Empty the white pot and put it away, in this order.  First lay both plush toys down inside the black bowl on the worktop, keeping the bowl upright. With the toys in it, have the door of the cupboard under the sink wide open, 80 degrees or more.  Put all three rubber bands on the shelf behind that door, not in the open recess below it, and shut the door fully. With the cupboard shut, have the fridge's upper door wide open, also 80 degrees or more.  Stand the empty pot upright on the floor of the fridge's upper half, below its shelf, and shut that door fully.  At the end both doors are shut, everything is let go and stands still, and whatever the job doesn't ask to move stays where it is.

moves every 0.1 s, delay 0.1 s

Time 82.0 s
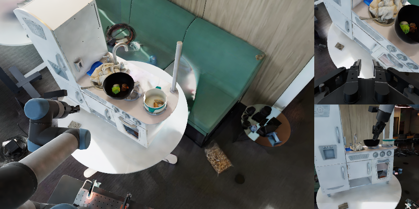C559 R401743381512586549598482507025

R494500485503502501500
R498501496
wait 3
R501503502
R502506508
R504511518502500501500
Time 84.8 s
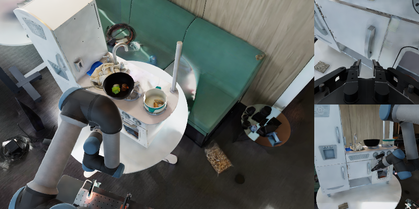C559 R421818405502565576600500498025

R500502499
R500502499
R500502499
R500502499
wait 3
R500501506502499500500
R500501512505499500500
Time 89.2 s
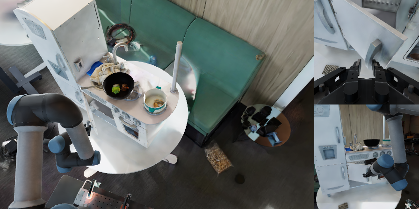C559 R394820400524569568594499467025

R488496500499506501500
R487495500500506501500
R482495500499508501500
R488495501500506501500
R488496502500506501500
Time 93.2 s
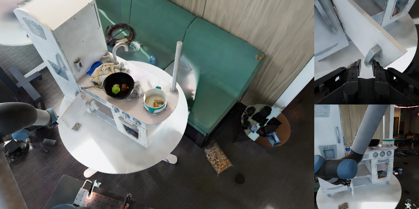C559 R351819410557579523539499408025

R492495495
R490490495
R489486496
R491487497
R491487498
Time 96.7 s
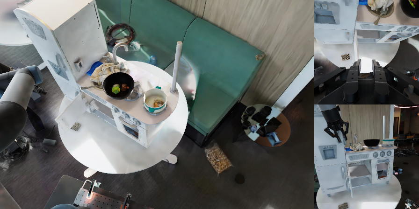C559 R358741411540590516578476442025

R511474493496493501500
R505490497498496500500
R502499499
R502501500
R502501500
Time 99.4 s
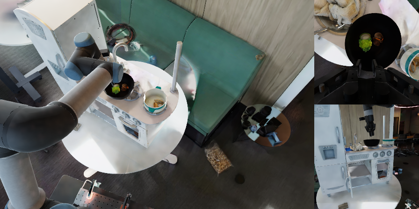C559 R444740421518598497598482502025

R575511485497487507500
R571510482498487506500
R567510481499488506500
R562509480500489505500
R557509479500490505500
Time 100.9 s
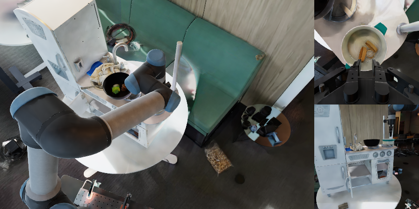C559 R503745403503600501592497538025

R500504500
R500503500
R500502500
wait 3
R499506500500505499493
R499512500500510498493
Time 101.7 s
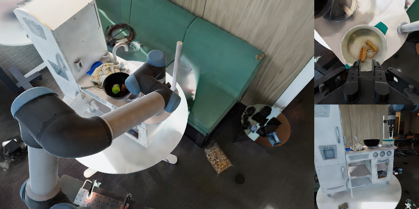C559 R503746403503600501593497538025

R498517499500515498494
R499512499499510499500
R498512499499510499500
R498513499499511498500
R498517499500515497500
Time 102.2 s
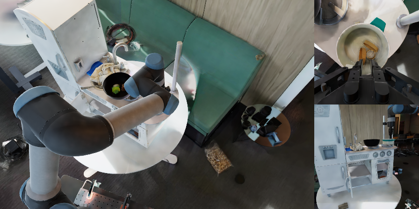C559 R502752403505600500597495522018

R498512499500510498500
R499512500500505499500
R499513500
R499517500
R499514500
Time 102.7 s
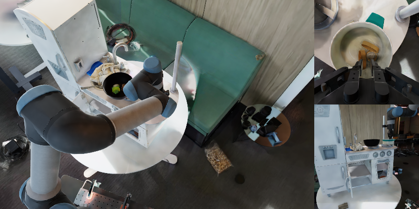C559 R502758402507600499599493511018

R499510500
R499508500
R499505499
R499503499
hold
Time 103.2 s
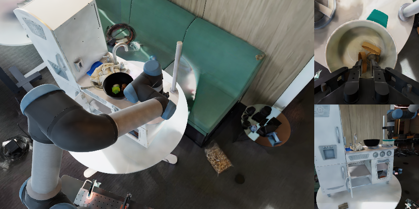C559 R502761403507600499599493511018

hold
R499501500500500500481
R499501500500500500481
R500500500500500500482
hold
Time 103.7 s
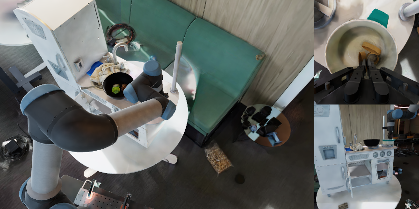C559 R502762402507600499599493511003

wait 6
R497498500
R494495499
R494489499
R497484500
R500481501
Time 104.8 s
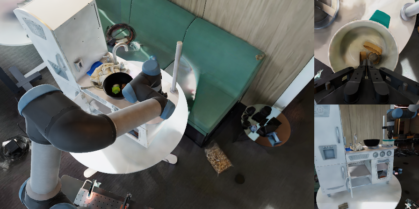C559 R500760402507600499599493511001

R500480501
R500480501
R500483501
R501482501
R501481501
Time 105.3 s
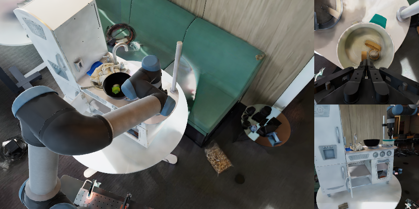C559 R500754402507600498599494511001

R501478502
R501478502
R501478502
R501482501
R501488501
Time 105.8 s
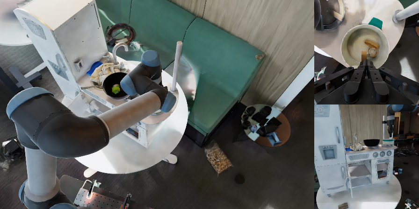C559 R500747402507600498599494511001

R501493501
R501495501
R501495501
R500496501
R500498501
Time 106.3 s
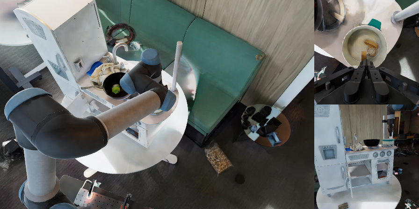C559 R500745402507600499599493511001

hold
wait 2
R491499502500500499499
R465496506502498494499
R430492509504496489499
R399489507507495484499
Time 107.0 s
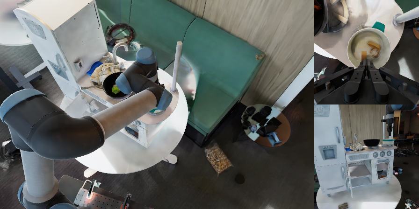C559 R493744403511599501599489512001

R383487499510494483499
R380486487513495483499
R391486478514495486499
R413489474513496489499
R444493479509497493499
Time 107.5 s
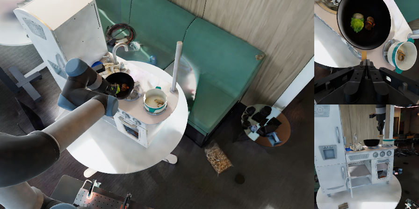C559 R444737400534592519592463515001

R475498489505499497499
R494501497
R500502499
R499503498
R500503498
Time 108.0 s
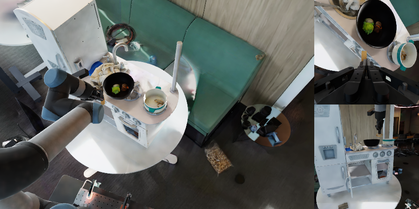C559 R435736396538589526590458514001

R500503499
R500502499
hold
hold
hold
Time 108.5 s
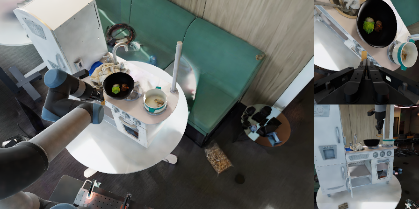C559 R434736396538589526590458514001

hold
R499505503
R495517510501503499499
R489536519504506497499
R481554525506510496499
R475569526509512495499
R468579522511513495499
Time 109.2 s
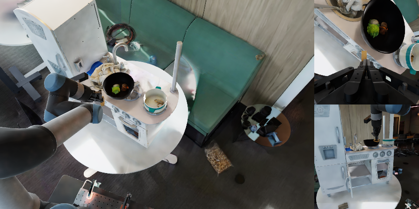C559 R430750402543586527589454505001

R465584515513513494499
R463584506513513495499
R465578497513512496499
R469568490513510497499
R476553488511507498499
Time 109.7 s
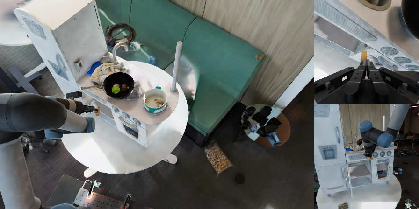C559 R415786406555577533584450478001

R485533491507504498499
R493515496503502499499
R498503499
hold
hold
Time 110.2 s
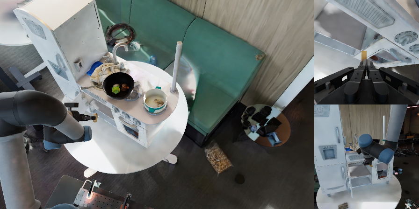C559 R410797403558573536581450470001

hold
R498505510503500502499
R495518533508500506499
R491536562516499511499
R490551583523499515499
R491559589528497517499
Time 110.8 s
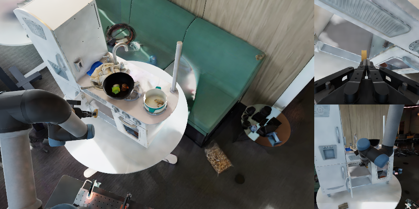C559 R407805417551572546585462465001

R493561582529496516499
R495555565527495514499
R497545545522496511499
R500529525515497507499
R501514510507498503499
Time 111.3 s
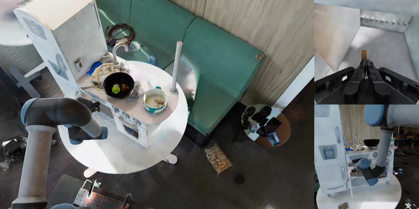C559 R404828447533557575593497462001

R501504502
hold
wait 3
R501503500
R501505500
R501507500
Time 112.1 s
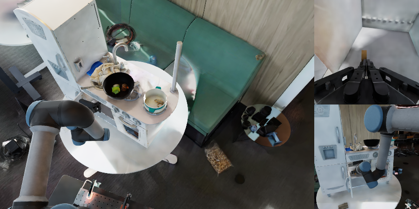C559 R404831449531555578593500463001

R500507500
R500505500
R500503499
R500503499
R500503499500500500514
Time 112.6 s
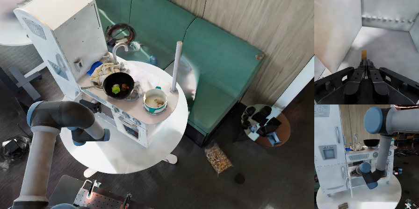C559 R404832449531554578593500463001

R500503499499500500510
R500503499499500500510
R500503499
R499495497
R497490493
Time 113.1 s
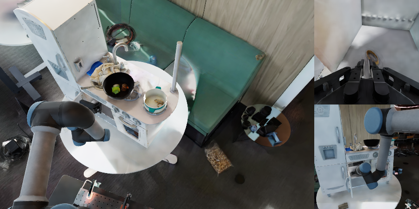C559 R404833449531555578593500463011

R496485492
R497488496
R499492500
R500495502
R500496502
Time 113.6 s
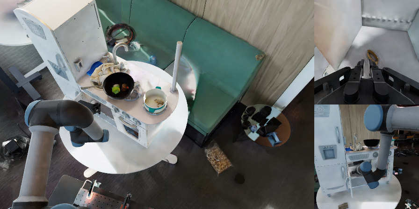C559 R403830446531555577593500463011

R500496502
R500497501
R500497501
R500498501
hold
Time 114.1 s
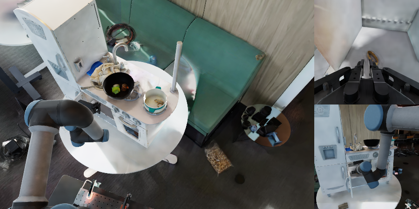C559 R403829446531555578593500463011

hold
hold
R500497497497500497500
R502488487490498491500
R505474471479495481500
R508460451468491473500
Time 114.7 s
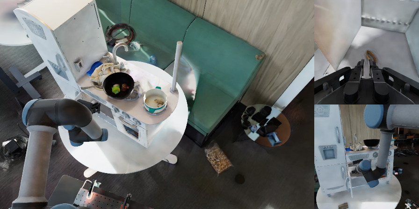C559 R404827444534558574593491464011

R510449432460488467500
R513442415456484466500
R515440405456482467500
R516444405459482471500
R514454419466485477500
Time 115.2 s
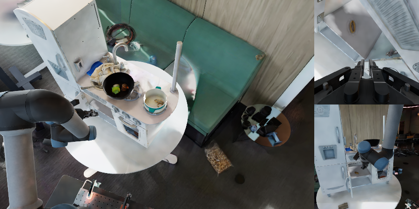C559 R410804410555573541577437507011

R510469446477490485500
R505486475489495493500
R501497493497498498500
hold
R500502499
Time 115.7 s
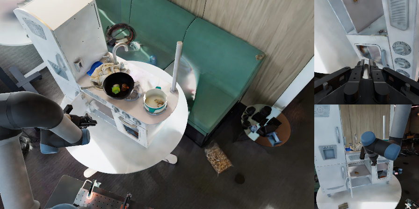C559 R413793392564571530563430532011

R500502499
R500502499
hold
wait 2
R505495503499500500500
R521479510497500501500
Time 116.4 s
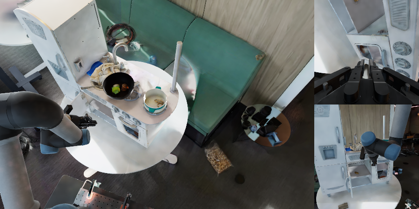C559 R413793392564571529563430533011

R543454519495499502500
R566430523495499503500
R581413520495498504500
R590404510495497503500
R589403499496496502500
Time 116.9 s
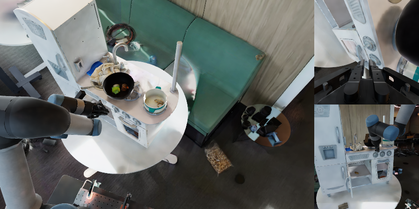C559 R433773398561575525565434539011

R580410488497496501500
R563427484499497500500
R540451486
R518476494
R504492498
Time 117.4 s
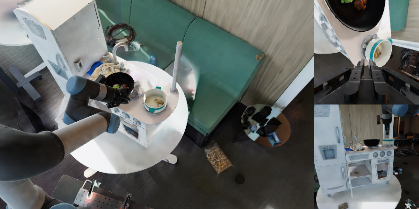C559 R466737394558577525564438545011

R500497500
R501497500
R501497500
R501497500
R500498500
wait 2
